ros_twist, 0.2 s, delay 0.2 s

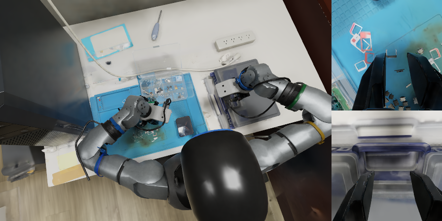R 226 -202 79, -2 8 -100, 100 6 -2, 42. L 191 92 36, -22 -36 -91, -89 46 3, 23. Camera 78 84 709, 21 -4 -98, -20 -98 0

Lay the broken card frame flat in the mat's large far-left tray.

right_twist: {linear: {x: 0.000, y: 0.000, z: 0.000}, angular: {x: 0.00, y: 0.00, z: 0.00}}
right_gripper: {position: 0.041}
left_twist: {linear: {x: 0.000, y: 0.000, z: 0.000}, angular: {x: 0.00, y: 0.00, z: 0.00}}
left_gripper: {position: 0.024}
